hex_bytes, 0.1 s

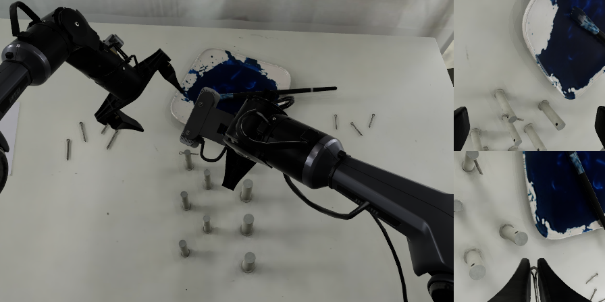R 43 562 333, 2 89 46, 40 -43 81, 5. L -121 576 418, 49 87 8, 72 -45 53, 99. Camera 716, 1 87 49, 100 -2 0

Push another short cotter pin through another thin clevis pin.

89578981D7E581277AFC4800800800800800800004
